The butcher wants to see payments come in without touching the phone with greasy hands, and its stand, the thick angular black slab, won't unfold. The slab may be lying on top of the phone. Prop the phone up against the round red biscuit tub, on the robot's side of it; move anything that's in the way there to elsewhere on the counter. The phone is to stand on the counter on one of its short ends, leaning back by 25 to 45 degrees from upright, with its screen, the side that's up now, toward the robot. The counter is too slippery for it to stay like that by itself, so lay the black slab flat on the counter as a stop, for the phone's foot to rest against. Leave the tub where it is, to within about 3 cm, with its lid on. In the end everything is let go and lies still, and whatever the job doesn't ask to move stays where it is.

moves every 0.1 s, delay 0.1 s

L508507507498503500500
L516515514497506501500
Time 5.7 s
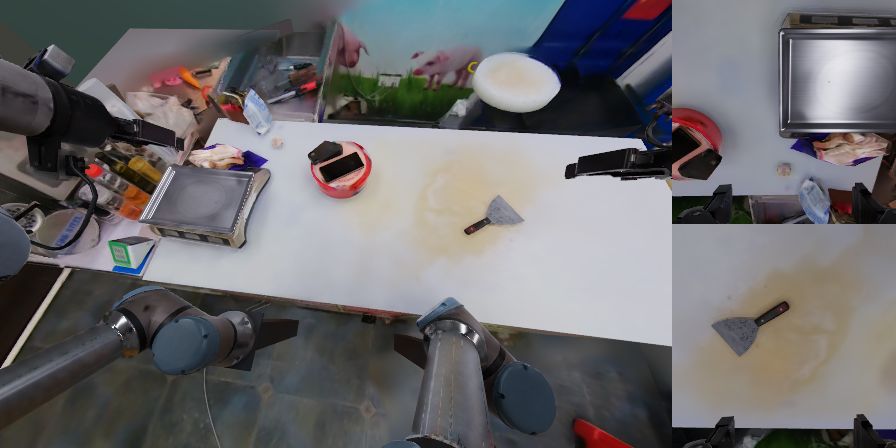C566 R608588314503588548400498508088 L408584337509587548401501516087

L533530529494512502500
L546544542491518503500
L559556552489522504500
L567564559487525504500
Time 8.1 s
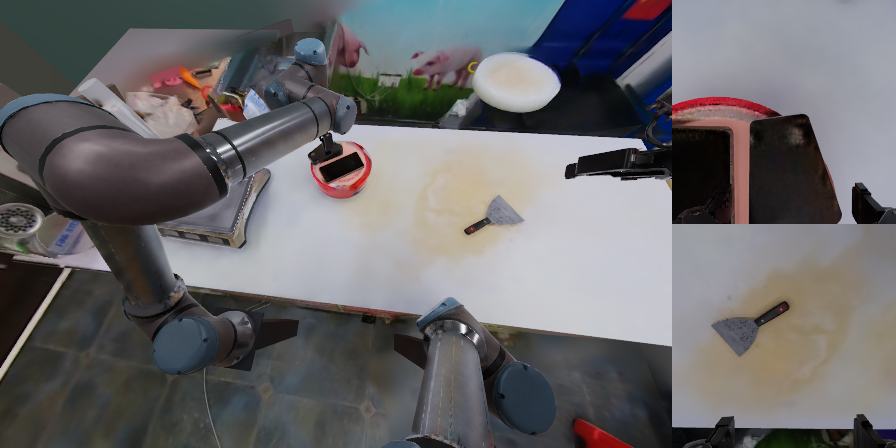C566 R608588314503588548400498508088 L480659402500600500457500590087

hold
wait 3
L499507501
L498515501
L498521501
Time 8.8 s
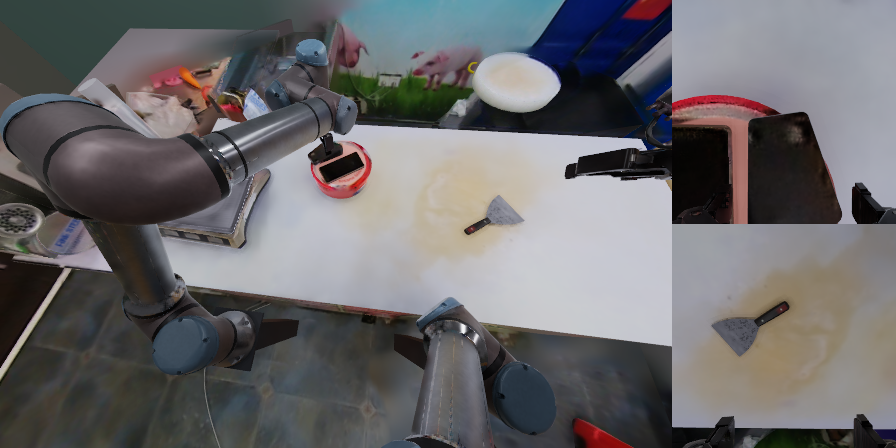C566 R608588314503588548400498508088 L480660402500600500457500590087

L498526500
L498524500
L498520499
L498514499
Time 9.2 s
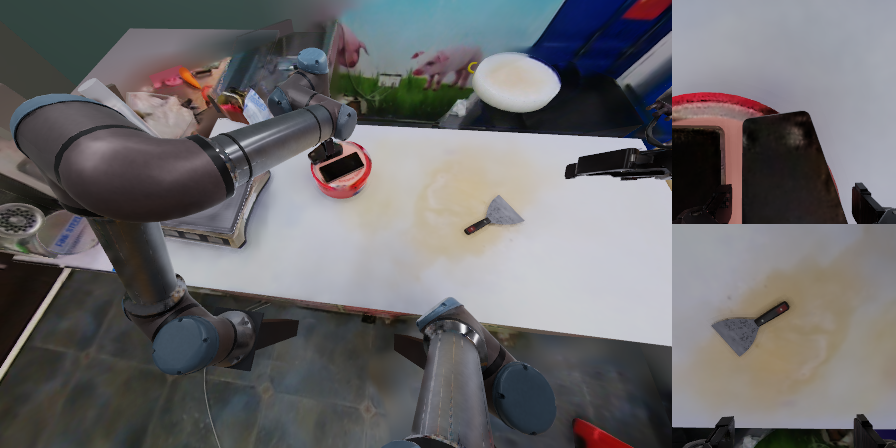C566 R608588314503588548400498508088 L480666403500600500457500590087

L498509499
L498505499
L498503500
L499502500
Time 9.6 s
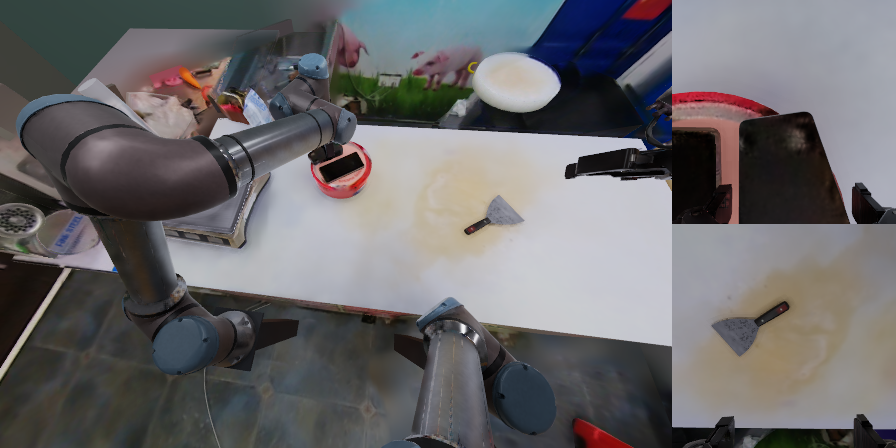C566 R608588314503588548400498508088 L480668402500600500457500590087

hold
hold
hold
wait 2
L500499500500499500460
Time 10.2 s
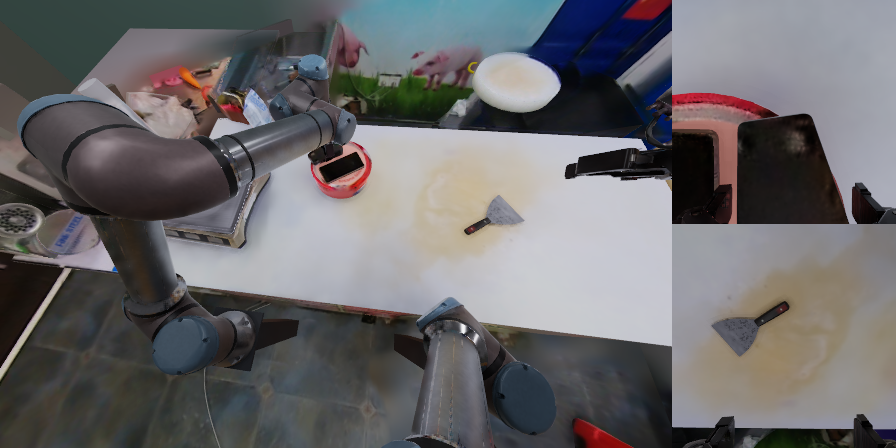C566 R608588314503588548400498508088 L480669402500600500457500590087

L500499500500499500460
L500499500500499500460
hold
L500499500500500500460
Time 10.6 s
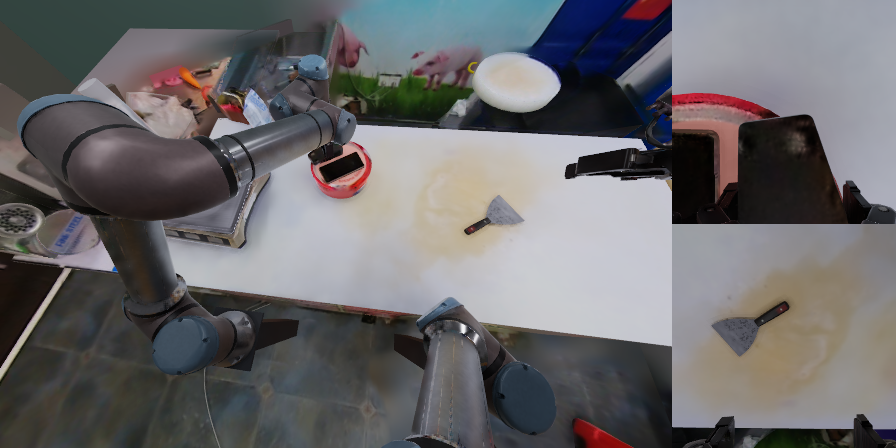C566 R608588314503588548400498508088 L479669402500600499456500590076

L500499500501500500460
L500499500501500500460
hold
hold
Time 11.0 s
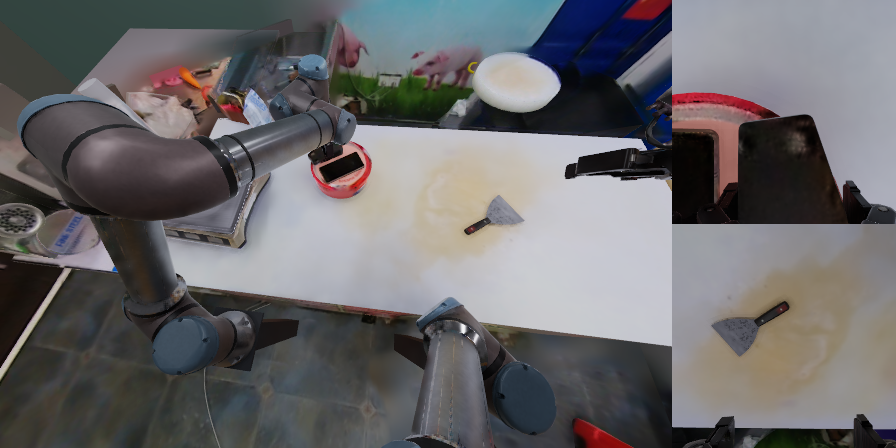C566 R608588314503588548400498508088 L479669402500600500456500590076

hold
hold
L501487499
L501474499
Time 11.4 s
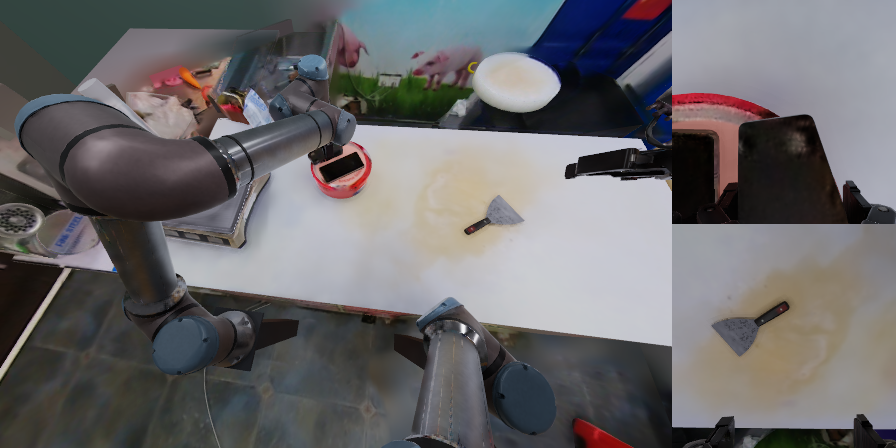C566 R608588314503588548400498508088 L479668402500600500456499590076

L501467495499485500490
L503462492500469499490
L505468479500453499490
L508474467500442499490
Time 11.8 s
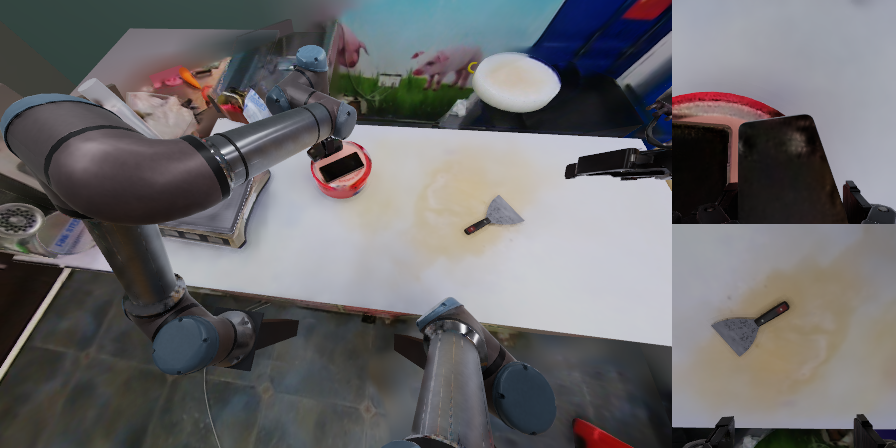C566 R608588314503588548400498508088 L480660401500600500443500582076

L513482446499436500490
L517489428499433500490
L518494422499432500490
L519497420500431500490
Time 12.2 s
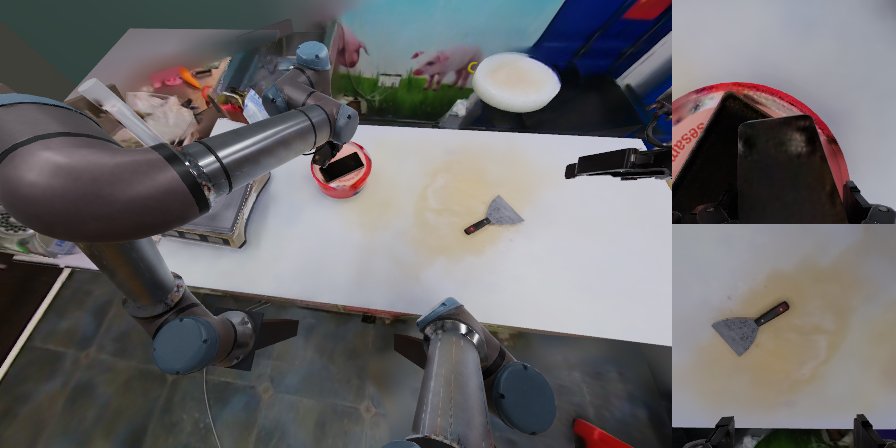C566 R608588314503588548400498508088 L482656390500600500412500548076

L519499419500431500490
L519501417500430500490
L519503416500430499490
L519505414500430499490
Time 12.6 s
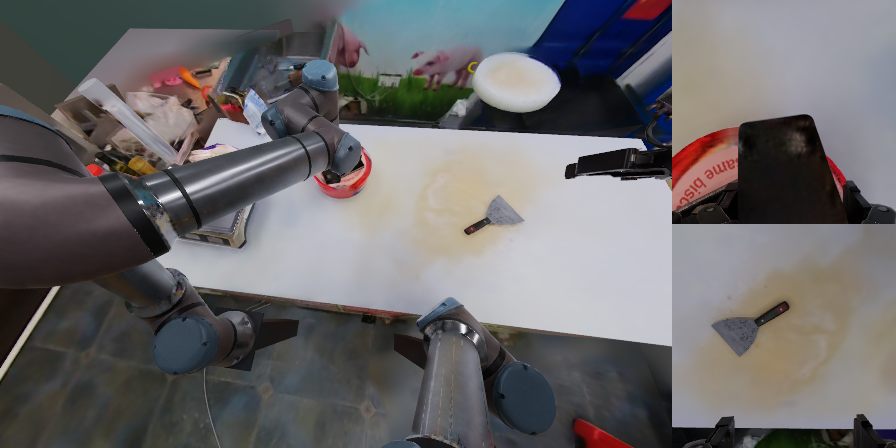C566 R608588314503588548400498508088 L487656371500600500400500492076

L518509420499430499490
L516512426499431500490
L514516439499431500490
L511520449499431500490
